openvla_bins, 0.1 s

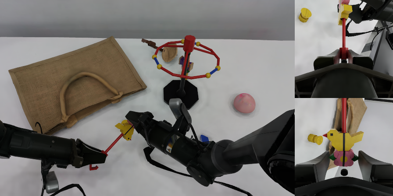R -29 63 640, -68 -32 66, -39 -60 -69, 52. L -121 148 612, 84 27 47, 45 11 -88, 18. Camera 698, -2 -54 -84

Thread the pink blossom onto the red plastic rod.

123 133 126 128 128 128 31 128 128 128 128 128 128 0
